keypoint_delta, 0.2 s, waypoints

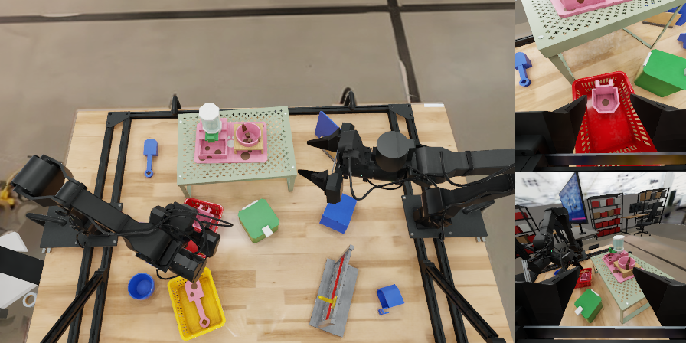R 102 727 375, -94 23 27, 31 15 94, 80. L -175 932 296, 31 70 64, 90 0 -44, 64. Camera 1020, -1 90 43, 100 2 0

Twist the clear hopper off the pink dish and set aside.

R446490514500504529521499522 L500500500504500498496500502
